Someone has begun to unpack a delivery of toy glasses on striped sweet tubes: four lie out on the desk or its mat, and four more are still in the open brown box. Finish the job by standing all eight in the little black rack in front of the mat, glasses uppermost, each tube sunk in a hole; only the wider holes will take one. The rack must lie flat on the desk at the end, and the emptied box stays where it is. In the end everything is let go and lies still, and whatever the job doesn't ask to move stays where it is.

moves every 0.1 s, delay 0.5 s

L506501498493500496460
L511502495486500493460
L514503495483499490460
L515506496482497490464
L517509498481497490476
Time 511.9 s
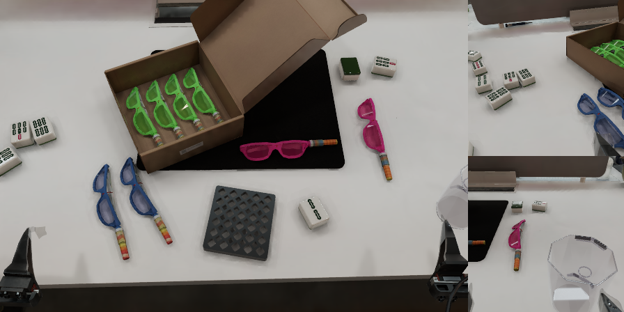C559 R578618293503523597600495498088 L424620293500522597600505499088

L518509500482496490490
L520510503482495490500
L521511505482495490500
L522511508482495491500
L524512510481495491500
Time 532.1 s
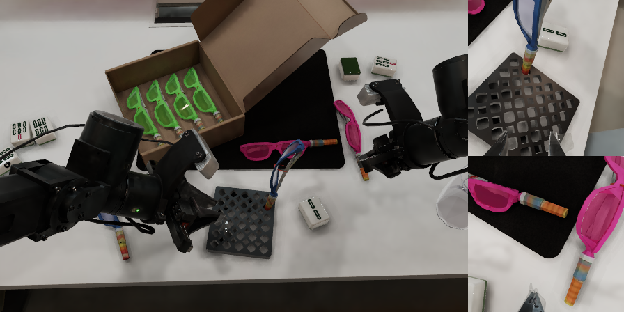C559 R552637329456585527583528548000 L493635305578562512541465416027

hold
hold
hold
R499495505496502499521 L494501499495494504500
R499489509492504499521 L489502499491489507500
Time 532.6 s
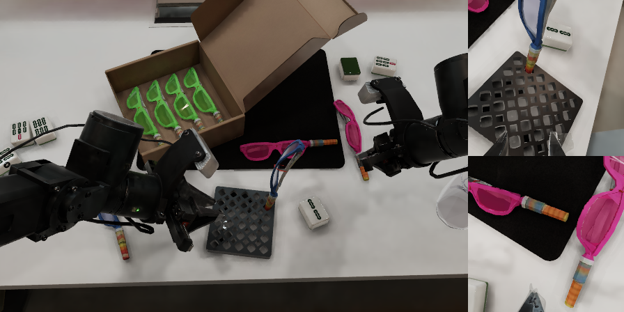C559 R551637330455585528583528548000 L493635306577563513542466416027

R500487511488505497516 L485502498488485510500
R502491508484505496500 L483502498487484510500
R503493505482504495500 L482502497487484510500
R505495503480504495500 L481502497487484510500
R509500500480503495500 L480502496487484511500
R512504498480502495500 L479501496487484511500
R516508495480502496500 L479501496487484511500
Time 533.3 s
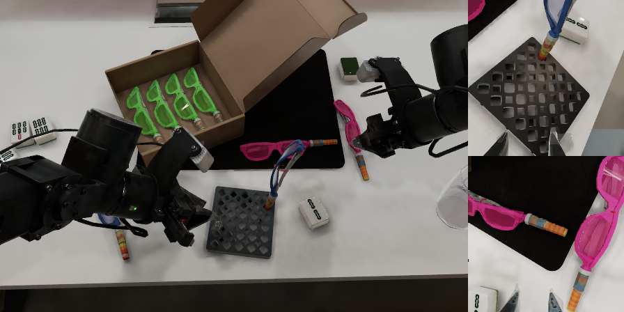C559 R550631335456587523585531544021 L489635305569571516556462427027

R520511495481503496500 L478501496488483511500
R520514494482504495500 L478501495488483511500
R518515493483504495500 L478501495487483511500
R514514493485505495500 L479501495487484511500
R511514493487505496500 L479503495487484511500
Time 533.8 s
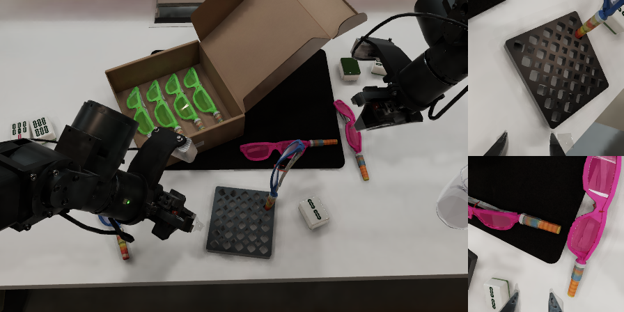C559 R552629339462592502588536532021 L481635304553584516577460451027

R508508493492504497500 L479504494486484511500
R505504494495502498500 L480503494486483511500
R503501496497500498500 L481503494486483511500
R503501497 L481504494487483511500
R503502496 L481504494486483511500
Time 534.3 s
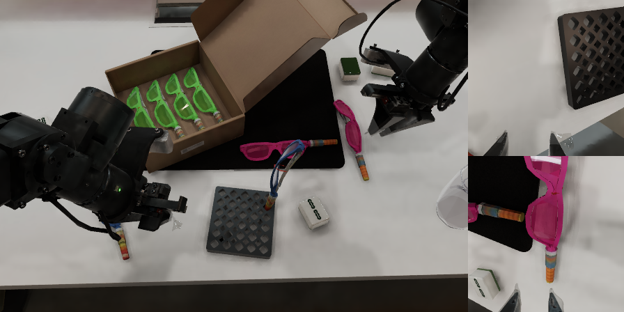C559 R559634340466593483591537518021 L473634303535593511592468479027

R504503496 L481504494486483510500
R502502497 L487504495490489507500
R501501498 L488504495491490507500
L490503496492491506500
L488503496491490506500
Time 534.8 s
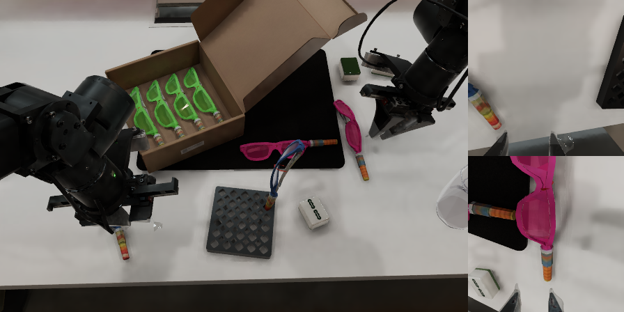C559 R559635339467592480592536514021 L466634302520598499598481508027

L491503496493493505500
L491503496493493505500
L491503496492492505500
L489503496491490506500
L491503496493493504500
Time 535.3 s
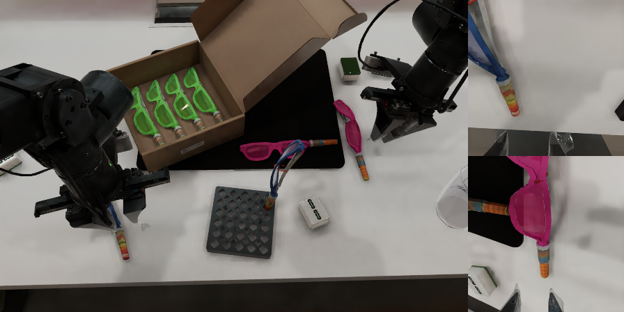C559 R560636338468592479593535514021 L461635301512599488596492527027

L494502496496497503500
L497501497498499502500
L498501497
L498501497
L497501497
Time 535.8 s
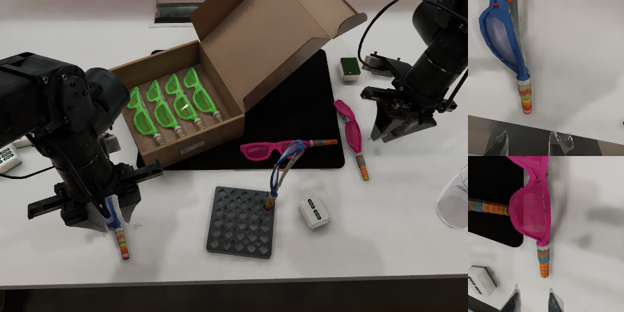C559 R560636338468592479593535514021 L458636301508598480592500539027

L498501497
L499501498
hold
hold
hold
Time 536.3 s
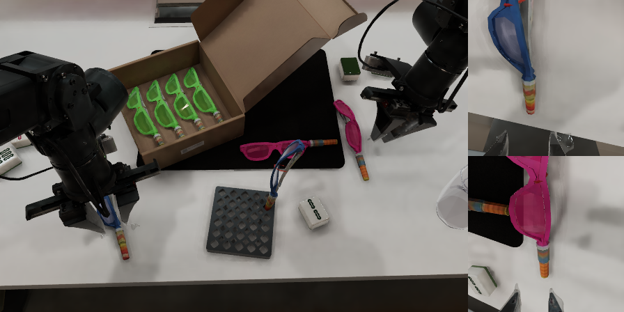C559 R560636338468592479593535514021 L457636301508597479591502541027

hold
R499509500499500500500
R497518501496499500500
R496523501495499499500
R495521500495499499500
R494516499497499500500
R494514500497499500500
R495512500
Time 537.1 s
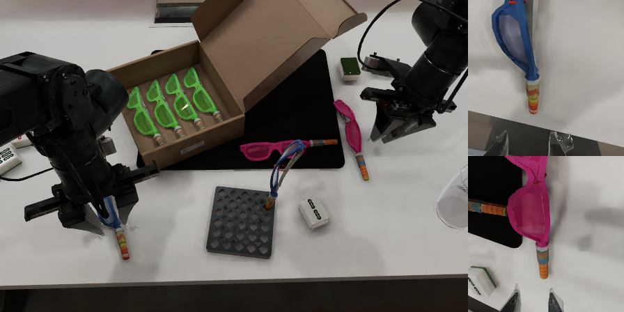C559 R560637338468592478593535514021 L457636301507597478591503541027

R494510499498499500500
R496507500
R497506500
R498503500500500500480
R498503500500500500479
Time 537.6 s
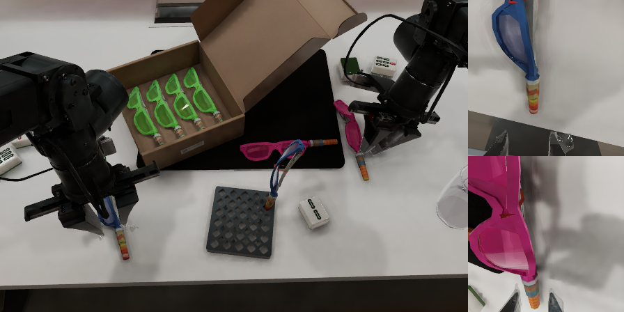C559 R558646338470591471593535512021 L457637301507597478591503541027

R502503501500499498490
R503503501500500498492
R504496502506497500492
R506489503512493503492
R504484504517491505492
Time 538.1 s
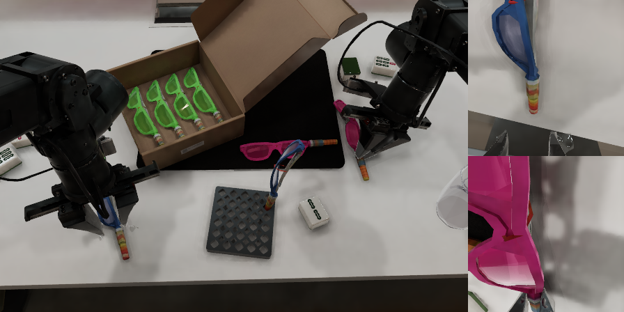C559 R556648338468590469592537512010 L457637301507597478591503541027

R500479505520491507492
R495478504522492509492
R491479502523492509492
R489480499523493509492
R488480499523493509492
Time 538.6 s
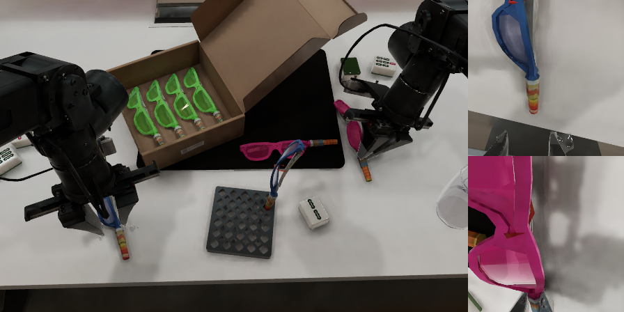C559 R557647337469591474591537518009 L457637301507597478591503541027

R487481497523494509492
R486482495524494509492
R484483494524494509492
R484483494525495509492
R483484493525495509492
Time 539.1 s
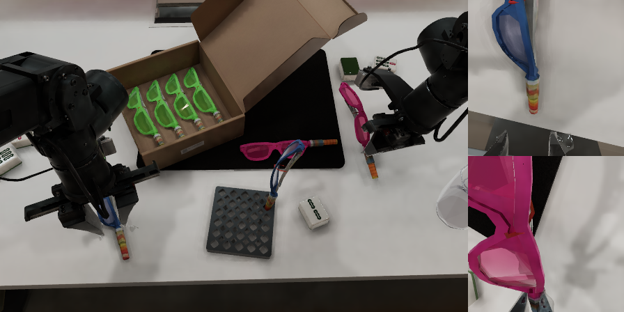C559 R557640335461592497584537538009 L457637301507597478591503541027

R483483492525495509492
R481483491524495509492
R480484490524495509492
R478485489524494509492
R478485489525494509492
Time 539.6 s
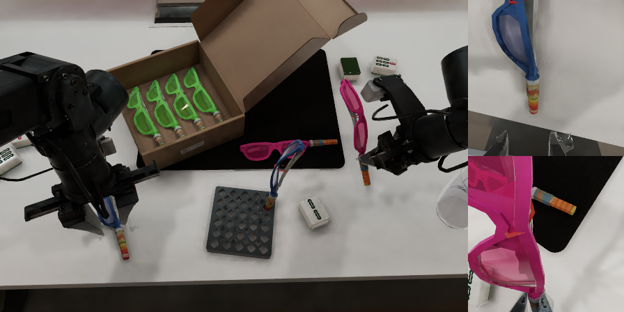C559 R552635328450584523578531555009 L457637301507597478591503541027

R477485488525494509492
R476485487525494508492
R474486487525493508492
R472487487525492507492
R470488488524491506492
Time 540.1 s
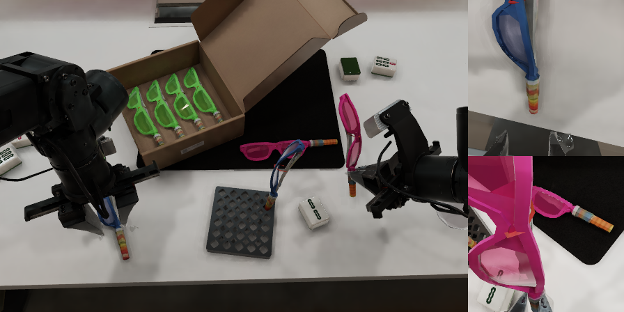C559 R545632320440567544571519568009 L457637301507597478591503541027

R470490488523492505492
R472493491521493503492
R473494493519493502492
R475495495517493501492
R478496496515494500492
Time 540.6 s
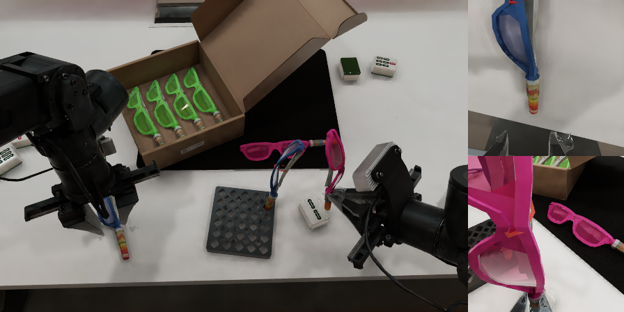C559 R535632311429544556563502578009 L457637301507597478591503541027

R484495497512496500492
R487495498510497500492
R489496499508497500492
R490497499507497500492
R491496499507497500492
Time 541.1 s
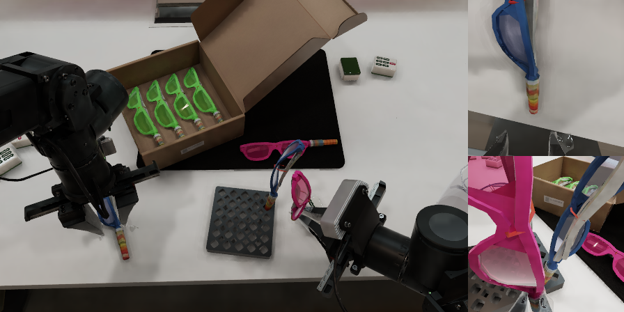C559 R523633305422529555553485583009 L457637301507597478591503541027

R491496499506497500492
R491497499506497500492
R491497499506498500492
R494496499505498500492
R496494500504499501492
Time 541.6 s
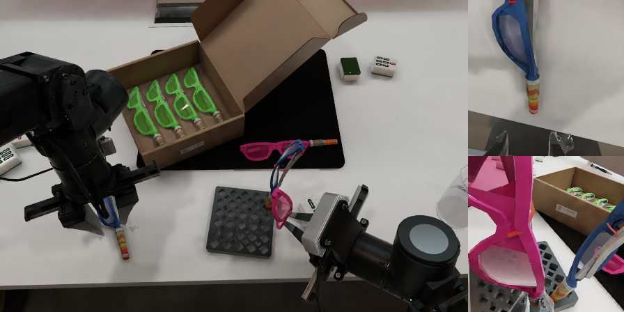C559 R518635304419525554549477584009 L457637301507597478591503541027

R498495501503499501492
R498495501503499501492
R498495500503499501492
R499495500
R499496500
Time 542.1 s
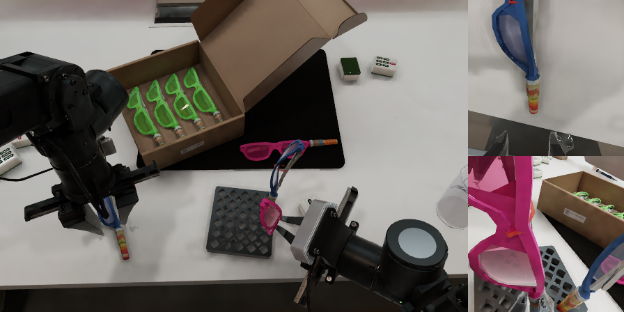C559 R515635303418524552546473584009 L457637301507597478591503541027

R499498499
hold
hold
hold
hold
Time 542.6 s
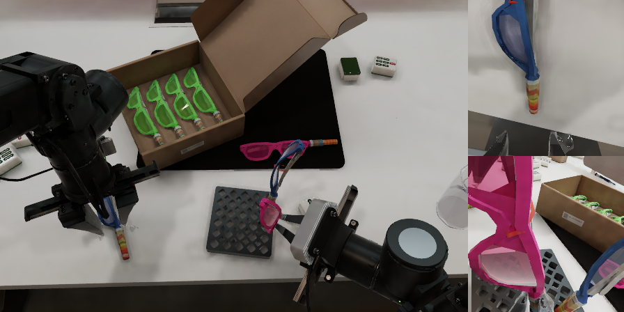C559 R514635304418522553546471584009 L457637301507597478591503541027

R500503500501500502492 L500509499
R500507501502499504492 L501518497498500499500
R499507501504498505492 L501521499
R499505502505498505492 L502519501
R500502501502499502492 L503516501500500498500
R501502501 L503509501
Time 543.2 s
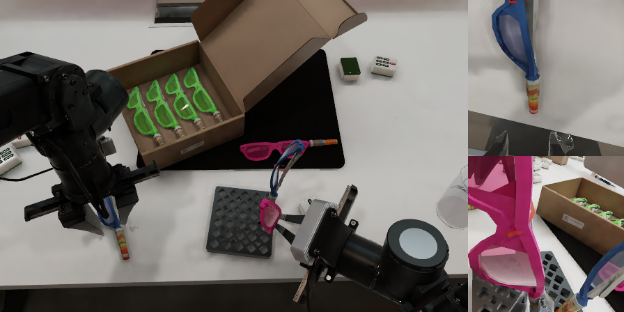C559 R514635304418522552546471584009 L457637300507597477591503541027

R501502501 L502503502
R501502501 L501500502
R501502501
R501502500 L502500501
R501502500 L502500501
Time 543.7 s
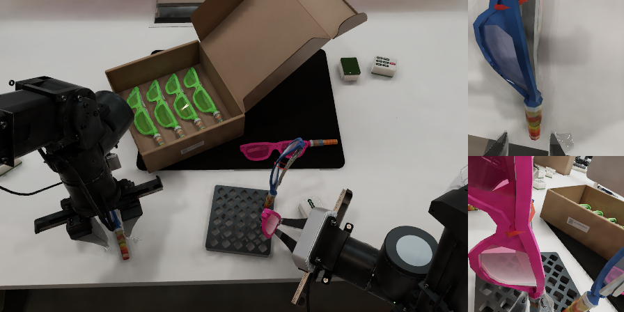C559 R513637304415515550544469584009 L457645299507597475591505541027

R502502501
R501502501
hold
hold
hold
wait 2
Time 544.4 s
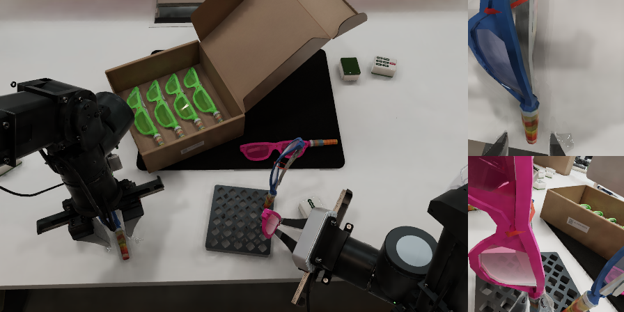C559 R513637304415515550544469584009 L457646299508596475591503541027

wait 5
R501501499 L500502501
R500502498498501499492 L500504501
R500502498 L500506501
R500502498498501499492 L500506500499501500500
R500502497498500498492 L499506499
R500502496497500498492 L499505499
R500502496497500498492 L500504500
R499503495 L500504499
R499504495497499499492 L499503499
R498504495497499499492 L499502499
R499506496495499500492 L499501499500500501473
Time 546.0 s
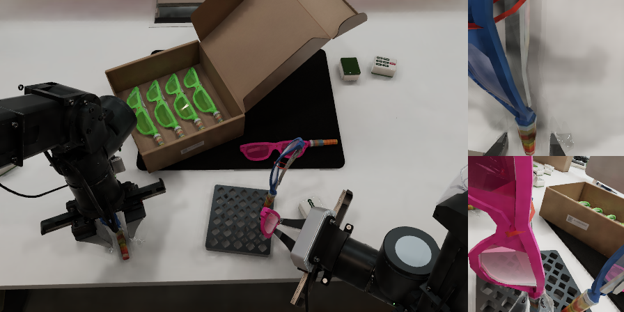C559 R513637303416517551545470584009 L457648300508596474591504540027

R499507497493498501492 L499500499500500501473
R500508499489498502492 L499500499500500501485
R500509499485497502492 L499500499500500501490
R500510500481498504492 L499500499500500501491
R501511501478498505492 L499500499500500500491
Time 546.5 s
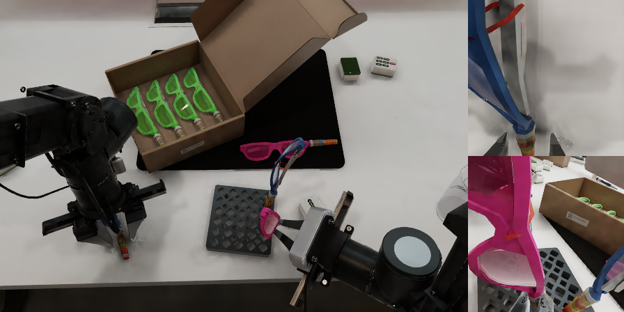C559 R513637303417519552546471584009 L457649300508596474591503540021

R502511499482499503492
R503511499482499503492
R503512500480499504492
R502512498484499502492
R502512496489499500492
